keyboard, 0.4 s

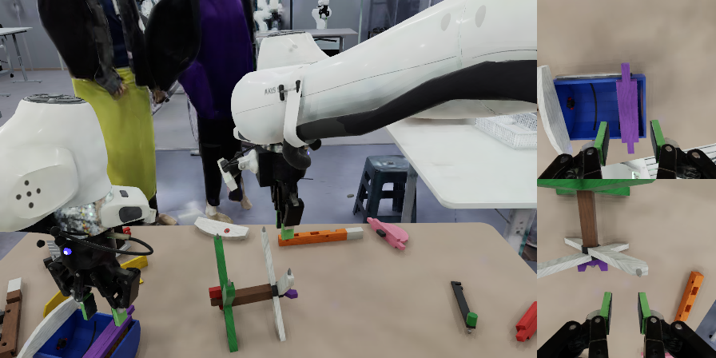R 23 408 632, -2 100 1, -24 -1 97, 32. L -265 457 469, -1 100 1, 97 1 -26, 49. Camera 567, -1 44 90, 100 2 0

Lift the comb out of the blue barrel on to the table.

R> x1 L> f1 x1
